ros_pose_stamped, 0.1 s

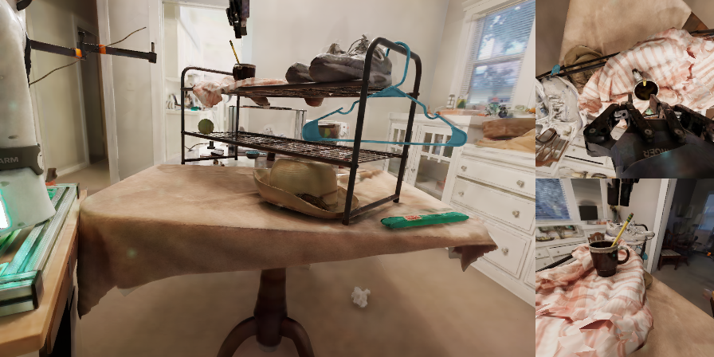R 560 267 490, 19 -3 -98, -2 100 -4, 40. Camera 201 -662 247, 46 86 -23, 89 -45 6
pose: {position: {x: 0.5598, y: 0.2673, z: 0.4897}, orientation: {x: -0.010, y: 0.995, z: -0.018, w: 0.094}}
gripper: {position: 0.0398}

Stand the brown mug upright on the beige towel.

pose: {position: {x: 0.5778, y: 0.2982, z: 0.4940}, orientation: {x: -0.001, y: 0.996, z: -0.024, w: 0.090}}
gripper: {position: 0.0397}
